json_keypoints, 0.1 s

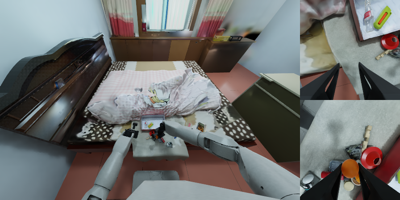R 463 -15 40, -19 29 -94, 82 57 0, 40. L 480 222 94, 36 -9 -93, -26 -97 0, 50. Base. Camera 160 58 991, 66 0 -75, 0 -100 -1
{"right": {"points": [486.7, -48.9, 152.2, 438.7, -31.7, 39.5, 488.1, 2.4, 39.7]}, "left": {"points": [437.3, 233.4, 205.7, 471.1, 188.5, 94.0, 489.1, 256.3, 94.2]}, "base": [0.0, 0.0, 0.000]}

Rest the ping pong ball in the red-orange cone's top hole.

{"right": {"points": [481.5, -49.5, 183.3, 435.2, -30.6, 70.7, 482.2, -0.1, 70.4]}, "left": {"points": [437.5, 233.4, 205.8, 471.2, 187.9, 94.1, 489.5, 256.9, 94.4]}, "base": [-0.1, 0.2, 0.000]}
